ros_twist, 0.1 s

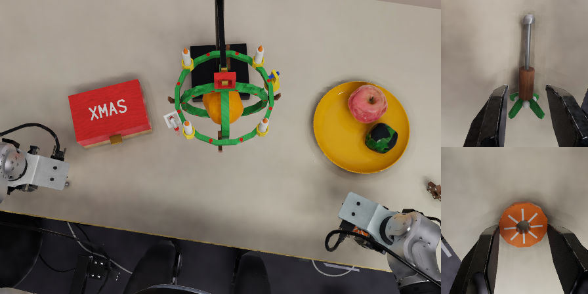R 227 -277 15, 6 17 -98, 95 -32 0, 39. L 201 355 37, 0 4 -100, -100 -2 0, 32. Camera 136 -17 828, 23 5 -97, 19 -98 0

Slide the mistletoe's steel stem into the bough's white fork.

right_twist: {linear: {x: 0.000, y: 0.000, z: 0.000}, angular: {x: 0.00, y: 0.00, z: 0.00}}
right_gripper: {position: 0.000}
left_twist: {linear: {x: -0.002, y: 0.001, z: -0.034}, angular: {x: 0.01, y: 0.03, z: 0.02}}
left_gripper: {position: 0.032}
